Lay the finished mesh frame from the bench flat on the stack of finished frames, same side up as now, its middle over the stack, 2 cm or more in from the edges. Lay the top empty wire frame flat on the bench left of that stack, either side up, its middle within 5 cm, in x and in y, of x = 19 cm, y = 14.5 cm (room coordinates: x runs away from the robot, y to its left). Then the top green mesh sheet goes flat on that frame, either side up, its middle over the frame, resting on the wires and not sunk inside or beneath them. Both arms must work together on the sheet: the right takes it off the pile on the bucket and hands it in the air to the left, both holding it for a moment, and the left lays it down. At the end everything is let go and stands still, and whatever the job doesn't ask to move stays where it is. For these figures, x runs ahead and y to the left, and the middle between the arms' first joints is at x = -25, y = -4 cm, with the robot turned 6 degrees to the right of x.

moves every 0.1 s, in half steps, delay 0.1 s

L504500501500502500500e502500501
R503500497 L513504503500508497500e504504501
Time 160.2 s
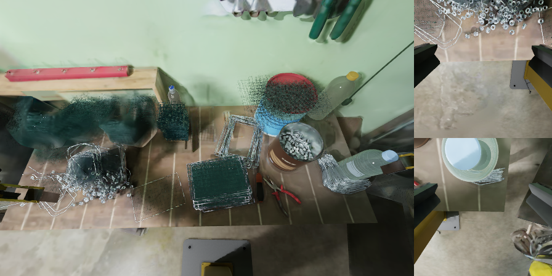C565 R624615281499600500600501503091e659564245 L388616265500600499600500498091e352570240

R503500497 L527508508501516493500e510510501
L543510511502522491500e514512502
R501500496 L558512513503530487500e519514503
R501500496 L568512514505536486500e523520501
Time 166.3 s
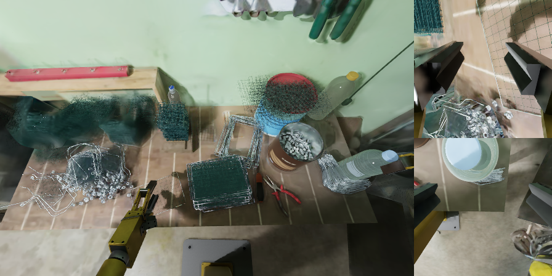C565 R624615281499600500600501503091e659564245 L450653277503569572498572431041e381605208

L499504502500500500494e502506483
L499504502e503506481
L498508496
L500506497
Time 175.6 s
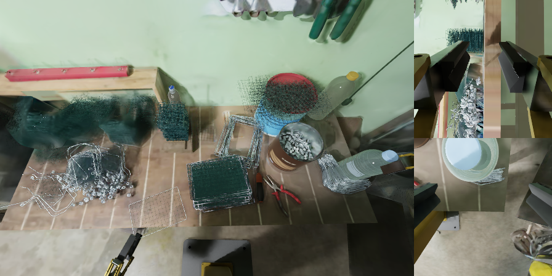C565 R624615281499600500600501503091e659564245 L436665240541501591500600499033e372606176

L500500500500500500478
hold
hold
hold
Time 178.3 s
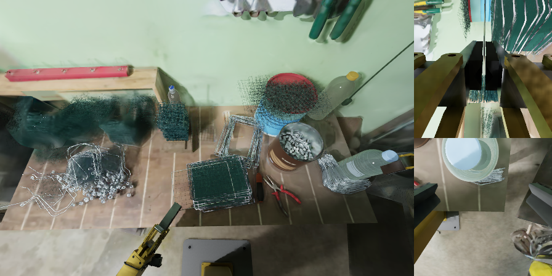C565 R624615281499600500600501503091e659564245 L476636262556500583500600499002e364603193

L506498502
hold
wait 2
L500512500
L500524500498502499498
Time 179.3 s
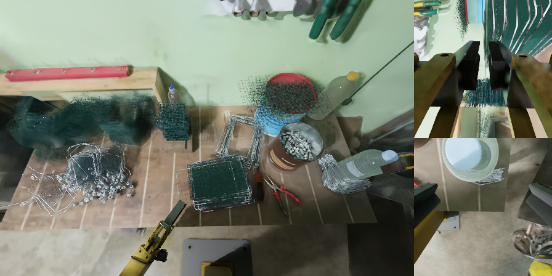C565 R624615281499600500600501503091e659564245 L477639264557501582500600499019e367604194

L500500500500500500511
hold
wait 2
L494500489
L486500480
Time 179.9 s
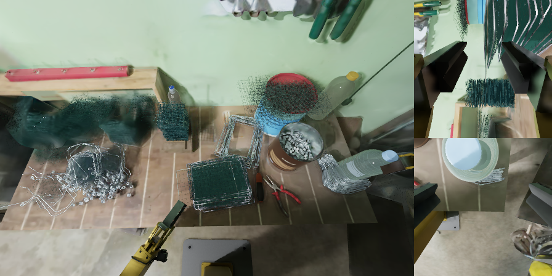C565 R624615281499600500600501503091e659564245 L477639264557500582500600499038e367604194

L484502476
L484502476
L484502476
L484504476
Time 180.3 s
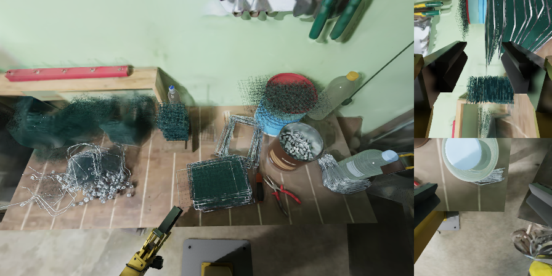C565 R624615281499600500600501503091e659564245 L474639259556500583500600499038e365603192

L483504477
L484502478
L487456494500500500540
L488412505500500500540
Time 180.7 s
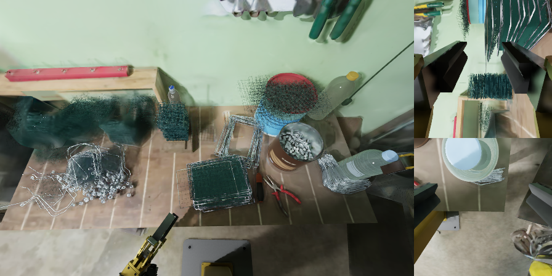C565 R624615281499600500600501503091e659564245 L472637255557500582500600500044e362602189

L489440506500500497530
L493486502498500499511
hold
hold
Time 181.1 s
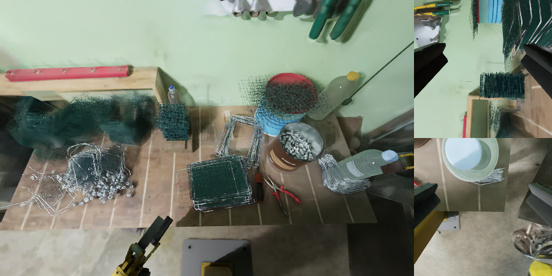C565 R624615281499600500600501503091e659564245 L470627255557500582501600500078e356599190

hold
hold
L498498509500498500500e504502501
L498490533500492497500e513506506
L497480561497484495500e528514511
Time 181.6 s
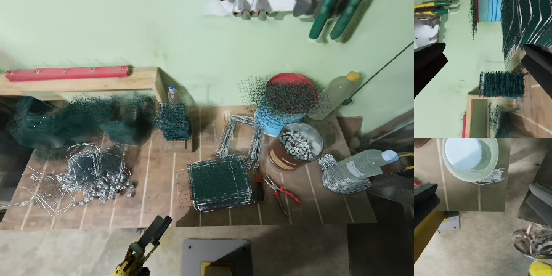C565 R624615281499600500600501503091e659564245 L470628257556501583500600499078e357600190

L496470587495476493500e539518516
L496462605494472489500e552522522
L496462611488470487500e560522529
L500460609483470486500e567522532
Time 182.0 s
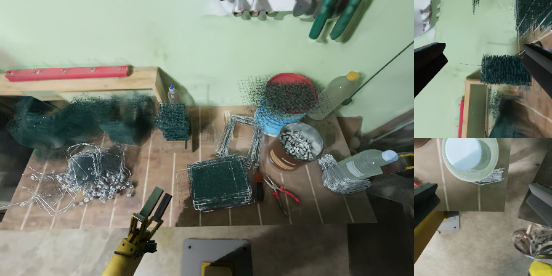C565 R624615281499600500600501503091e659564245 L467623276540503592505600494078e365603194

L510462601480474483500e575518536
L520470589476478482500e578514539
L536470574472484481500e582510540
L555470556470492479500e583504538
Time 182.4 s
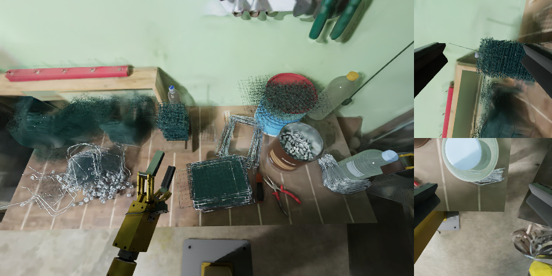C565 R624615281499600500600501503091e659564245 L468619294524514596516597482078e378606200

L571468538470498479500e583500538
L585466518472504481500e582494537
L594462502475510480500e573490535
L597458492476516482500e566488531
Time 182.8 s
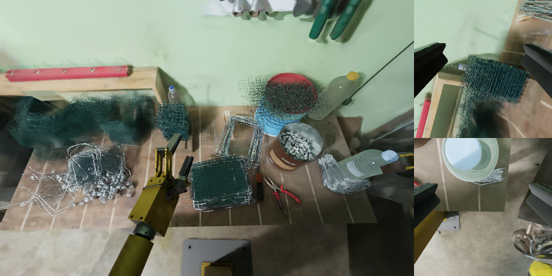C565 R624615281499600500600501503091e659564245 L483614303526536590529586458078e397606208

L591456484482518484500e558488524
L577462479486514485500e547488520
L558468482489512491500e536490513
L536478489495508496500e522494508
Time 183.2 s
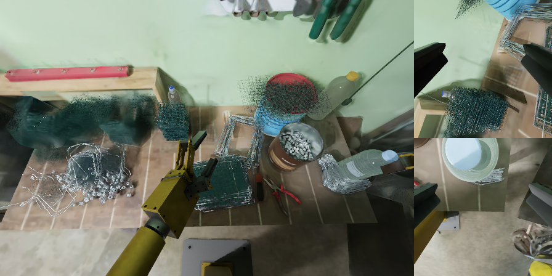C565 R624615281499600500600501503091e659564245 L499608300538544582531577444078e407604213

L514488496e507498504
L503496500
hold
hold
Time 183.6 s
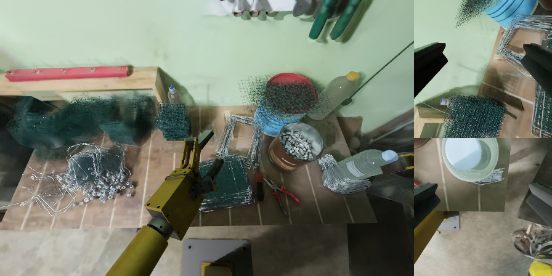C565 R624615281499600500600501503091e659564245 L503605298542544579531575442078e410603214

hold
L503504503e500498503
L509516511493500499500e504494514
L514532520486498498500e511486530
L519538533480496496500e516476543
L521542543476494495500e519470554
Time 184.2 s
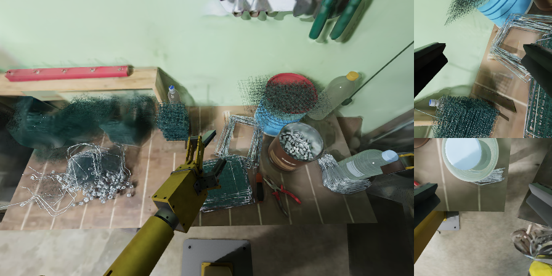C565 R624615281499600500600501503091e659564245 L506611301542550576532570436078e411601219

L520544547471490493500e523460562
L519538548468488494500e526452565
L519532548464486490500e526446568
L518520543462482486500e523442565
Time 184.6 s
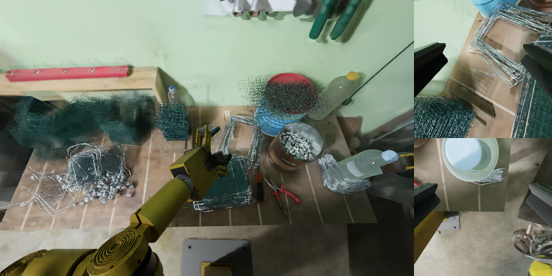C565 R624615281499600500600501503091e659564245 L510622309540566564541550424078e416593231

L515506537464480484500e523438562
L517496529464482484500e521438555
L520488520465482485500e520438550
L519480514468482485500e517442541
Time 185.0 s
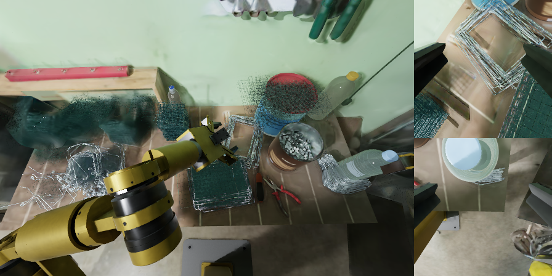C565 R624615281499600500600501503091e659564245 L513625314540577550554524419078e420582242

L519474509475486486500e512454532
L515476508482490490500e507466522
L510482504490494494500e504478514
L503490503e500492506
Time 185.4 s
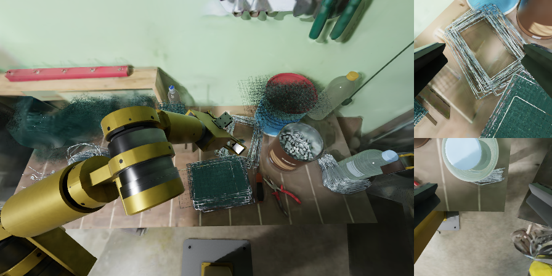C565 R624615281499600500600501503091e659564245 L517621316543582538564501424078e423572249

hold
hold
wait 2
L502504501500498500500e500500500
L506518505500492500500e503498500
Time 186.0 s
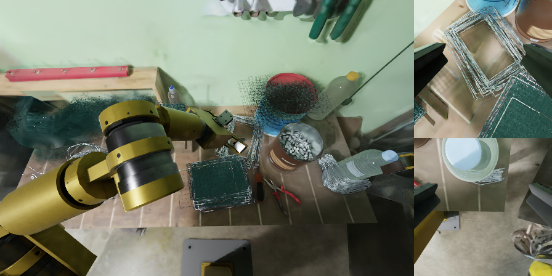C565 R624615281499600500600501503091e659564245 L518621316544582537565500424078e423571249

L508534509499484502500e508494499
L505550515499480502500e513490501
L506556521502476501500e514488499
L499560528503474503500e517486499
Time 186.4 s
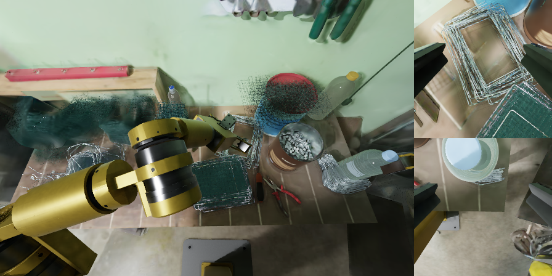C565 R624615281499600500600501503091e659564245 L520628318539582542575498434078e425569249

L494560534504474501500e520486499
L490554539506474500500e517488499
L488546538508476499500e518490497
L487534536508480499500e513494498
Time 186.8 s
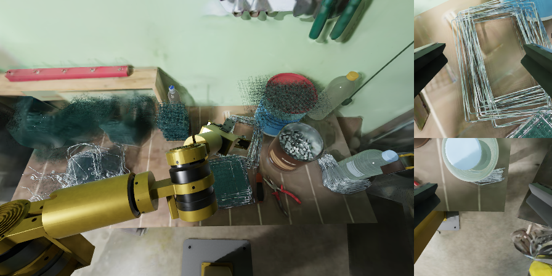C565 R624615281499600500600501503091e659564245 L519641326530580551587499451078e428567249

L489524528507486498500e507496498
L493512517504492498500e500498500
L493506508e499500502
hold
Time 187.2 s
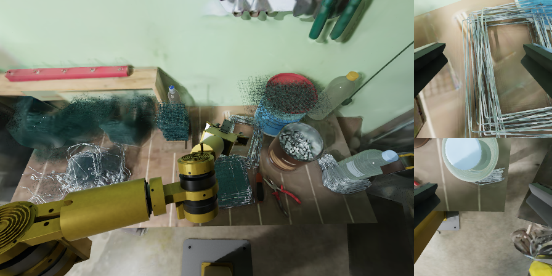C565 R624615281499600500600501503091e659564245 L518645330526578557591499459078e431566248

hold
hold
hold
L500502500500502500460
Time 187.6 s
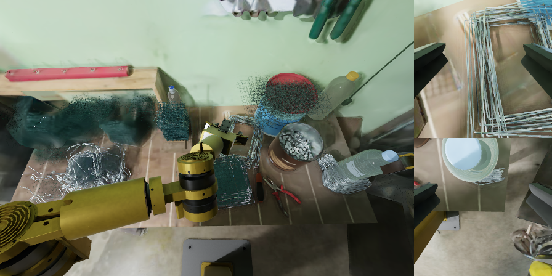C565 R624615281499600500600501503091e659564245 L517645331526578557591500459078e431566249

L502504501500502500460
L499506502500500500460
L500504500500500500463
L500504500500500500480
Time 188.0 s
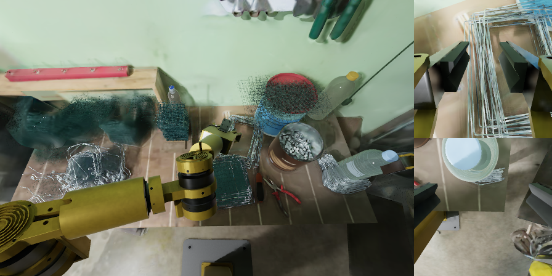C565 R624615281499600500600501503091e659564245 L517645331527578557591499459027e430566249

L500504500500500500492
hold
hold
hold
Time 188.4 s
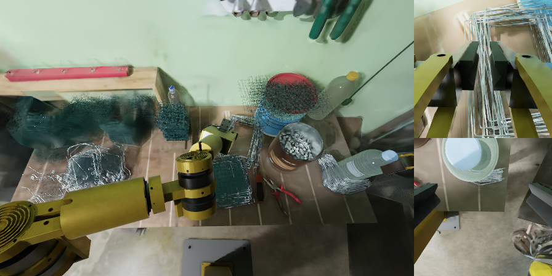C565 R624615281499600500600501503091e659564245 L517646331527578557591499459012e430566249

L500504500
L500506500e498492506
L500506500e499490507
L497502503
hold
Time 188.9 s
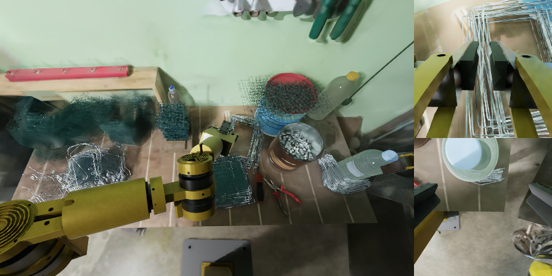C565 R624615281499600500600501503091e659564245 L517647330527578557591499458012e431565249

L499504502
L499504502
L500504500
L500504500
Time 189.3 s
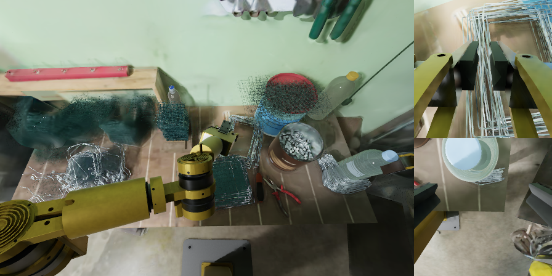C565 R624615281499600500600501503091e659564245 L517647331527578557591499458012e430565249

hold
L500504500
L500504500
L500504500e500492506
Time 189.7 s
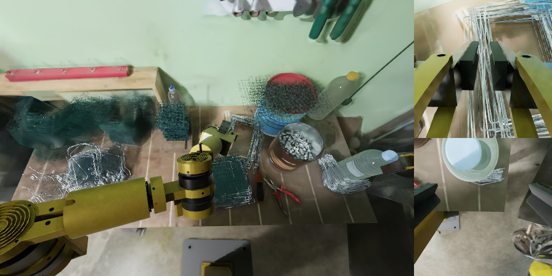C565 R624615281499600500600501503091e659564245 L517648331527578557591499459012e431565249

L500504500e500490506
L499500504
L499502502
L500502500
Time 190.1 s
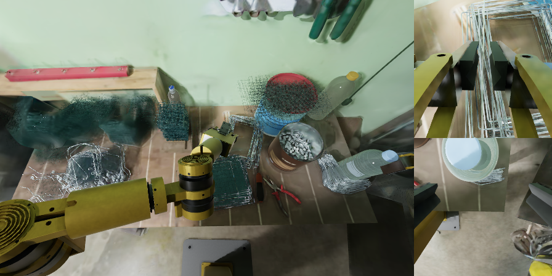C565 R624615281499600500600501503091e659564245 L517650331527578557591499458012e431564249

L500504500
hold
L500504500
hold
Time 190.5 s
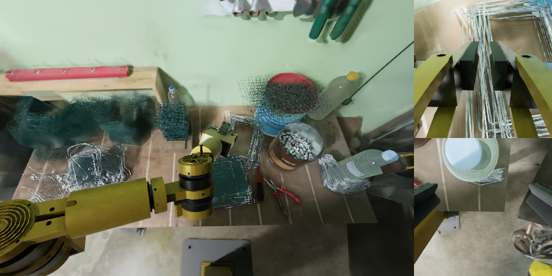C565 R624615281499600500600501503091e659564245 L517650331527578557591499458012e431565249

L500504500
L500504500
L500504500
L500504500e502490504
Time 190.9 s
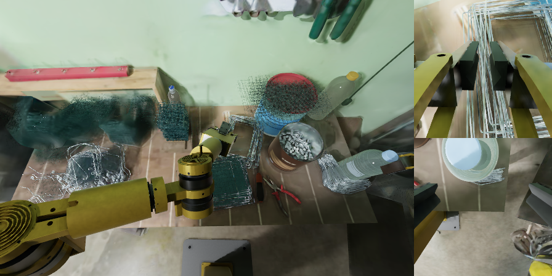C565 R624615281499600500600501503091e659564245 L517650331527578557591499459012e431565249

L500500500
L500500500
hold
L500500497
